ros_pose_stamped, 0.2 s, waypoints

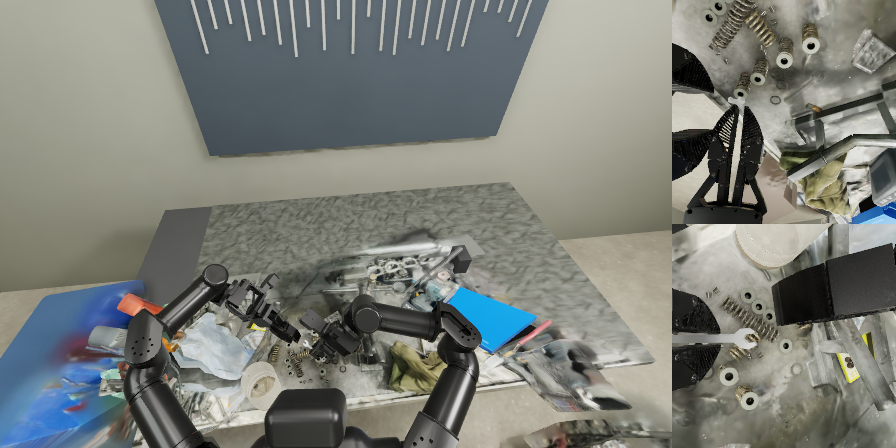R 363 5 147, 24 41 -88, 84 -55 -3, 10. L 381 74 212, -29 -62 -73, -31 -66 68, 32. Camera -83 -59 1214, 70 -3 -71, -6 -100 -2
right_pose: {position: {x: 0.3632, y: 0.0052, z: 0.1471}, orientation: {x: -0.855, y: -0.458, z: -0.207, w: 0.127}}
right_gripper: {position: 0.0096}
left_pose: {position: {x: 0.3814, y: 0.0741, z: 0.2116}, orientation: {x: 0.908, y: -0.201, z: -0.079, w: 0.358}}
left_gripper: {position: 0.0323}

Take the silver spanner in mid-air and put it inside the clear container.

right_pose: {position: {x: 0.3556, y: 0.0145, z: 0.1565}, orientation: {x: -0.813, y: -0.495, z: -0.260, w: 0.164}}
right_gripper: {position: 0.0000}
left_pose: {position: {x: 0.3814, y: 0.0741, z: 0.2115}, orientation: {x: 0.908, y: -0.202, z: -0.079, w: 0.358}}
left_gripper: {position: 0.0334}
